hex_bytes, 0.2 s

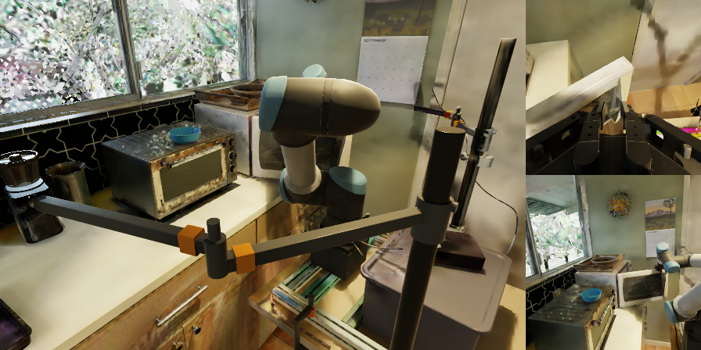R 303 355 1213, 47 77 44, 68 0 -73, 22. Camera 642, 0 42 91, 100 0 0

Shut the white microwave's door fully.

8347D482D8187FE7E3BE8
